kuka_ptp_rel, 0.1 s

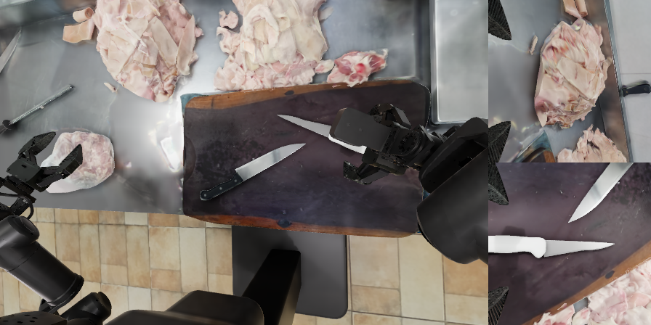R joints -20 -83 35 -133 -43 53 31, 338 -269 104, 16 35 -92, 91 -41 0, 95. L joints 18 21 45 -132 -5 55 -70, 377 440 182, 75 -31 -59, -38 -93 1, 95. Camera 300 -219 750, -1 30 -95, -2 -95 -30

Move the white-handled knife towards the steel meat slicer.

R: GRIP(93.4)
